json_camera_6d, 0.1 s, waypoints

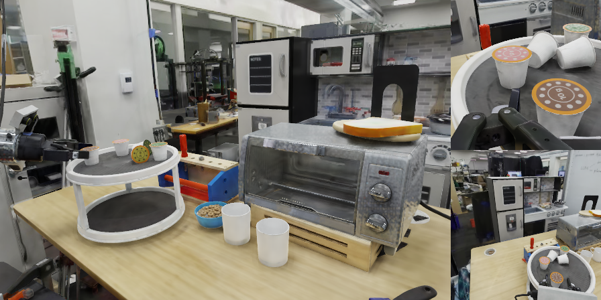R -379 2 847, 94 7 32, 30 25 -92, 79. Camera 433, -5 -96 -28
{"arm": {"position": [-0.379, 0.002, 0.847], "rotation": [0.141, -0.967, -0.212, 0.296, 0.246, -0.923], "gripper": 0.079}}

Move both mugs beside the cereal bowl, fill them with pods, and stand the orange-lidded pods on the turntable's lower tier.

{"arm": {"position": [-0.381, 0.001, 0.848], "rotation": [0.146, -0.964, -0.223, 0.281, 0.257, -0.925], "gripper": 0.078}}
